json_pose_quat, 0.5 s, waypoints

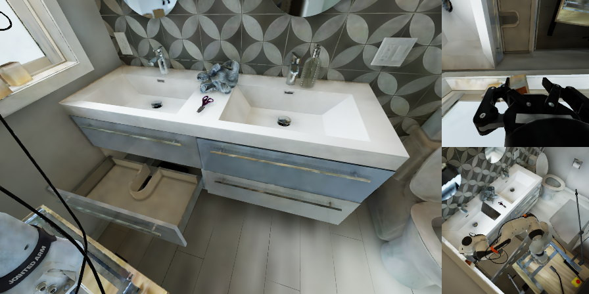R 288 540 246, 3 9 -100, -99 -13 -4, 87. Camera 122 -491 451, 61 35 -71, 45 -89 -5
{"arm": {"position": [0.288, 0.540, 0.246], "rotation": [0.045, -0.752, 0.658, 0.021], "gripper": 0.087}}

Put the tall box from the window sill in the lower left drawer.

{"arm": {"position": [0.303, 0.590, 0.272], "rotation": [0.057, -0.746, 0.661, 0.062]}}
